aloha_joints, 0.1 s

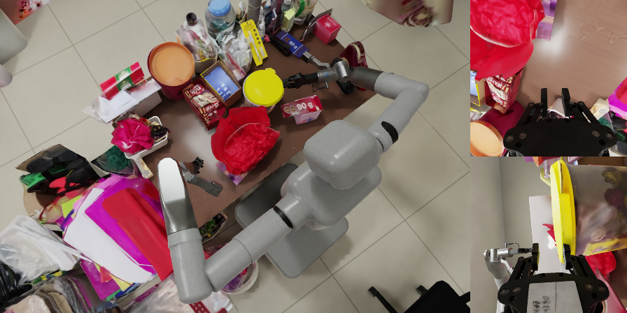R joints 27 71 -59 -79 131 46 45, 429 -246 182, 47 88 -3, -5 0 -100, 31. L joints 6 109 -10 -112 -14 -50 -65, 329 289 290, 10 -32 -94, -28 90 -34, 19. Camera 8 364 1467, 22 -17 -96, -62 -78 0
[0.112, 1.905, -0.182, -1.958, -0.247, -0.864, -1.129, 0.27, 0.464, 1.248, -1.028, -1.387, 2.283, 0.810, 0.789, 0.45]

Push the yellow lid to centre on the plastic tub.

[0.112, 1.905, -0.182, -1.958, -0.247, -0.864, -1.129, 0.27, 0.470, 1.242, -1.027, -1.383, 2.284, 0.813, 0.787, 0.46]
